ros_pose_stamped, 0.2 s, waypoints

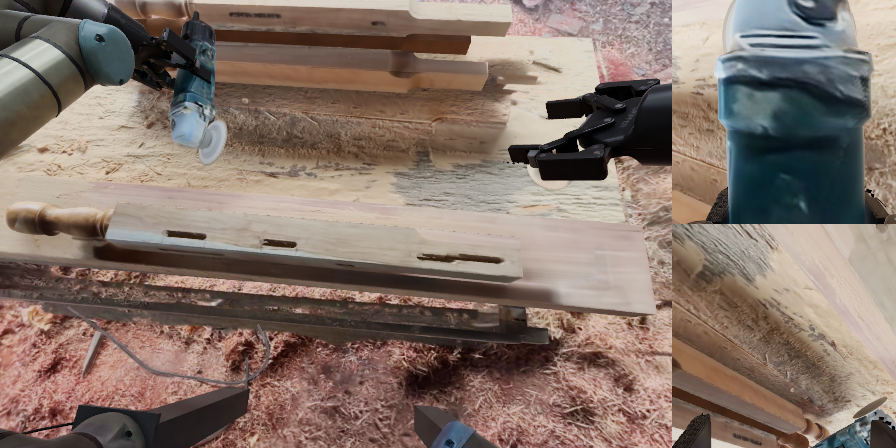R 496 -272 363, 38 61 -70, -78 61 11, 88. L 686 262 198, 4 -59 -81, -4 81 -59, 67. Camera 224 -72 750, 33 7 -94, 8 -100 -4
right_pose: {position: {x: 0.4957, y: -0.2719, z: 0.3634}, orientation: {x: -0.384, y: 0.837, z: 0.214, w: 0.326}}
right_gripper: {position: 0.0875}
left_pose: {position: {x: 0.6863, y: 0.2622, z: 0.1984}, orientation: {x: -0.023, y: 0.950, z: -0.311, w: 0.013}}
left_gripper: {position: 0.0671}

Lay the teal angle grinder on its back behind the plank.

right_pose: {position: {x: 0.5219, y: -0.2393, z: 0.3535}, orientation: {x: -0.450, y: 0.779, z: 0.253, w: 0.356}}
left_pose: {position: {x: 0.6740, y: 0.2067, z: 0.2263}, orientation: {x: 0.141, y: 0.914, z: -0.368, w: 0.096}}
left_gripper: {position: 0.0264}
